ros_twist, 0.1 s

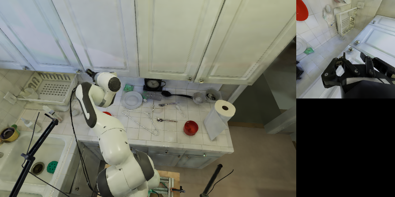R 542 362 552, 57 65 -50, -2 61 79, 58. Camera -102 -74 1291, 56 6 -82, 11 -99 0

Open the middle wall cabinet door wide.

twist: {linear: {x: 0.000, y: 0.000, z: 0.000}, angular: {x: 0.00, y: 0.00, z: 0.00}}
gripper: {position: 0.058}
